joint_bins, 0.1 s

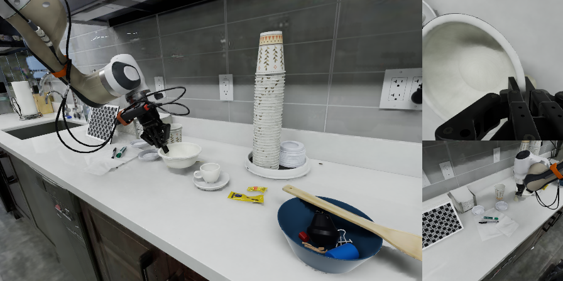R joints 14 22 -6 -111 -26 134 11, 627 27 80, 9 -34 -94, -25 90 -35, 10. Camera 146 -567 361, 75 58 -33, 59 -80 -6

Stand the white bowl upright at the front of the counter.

132 125 129 125 129 125 138 0
